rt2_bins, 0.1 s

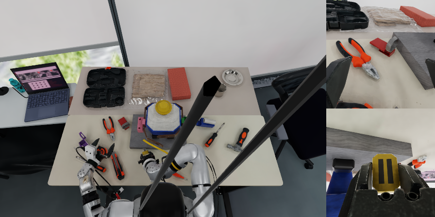R 254 81 73, 67 26 -70, -35 94 1, 30. L 306 281 96, 92 -35 -16, -33 -93 14, 82. Camera -2 0 981, 49 -1 -87, -1 -100 0

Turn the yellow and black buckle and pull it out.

0 129 130 125 128 129 131 255 128 128 128 128 128 128 0
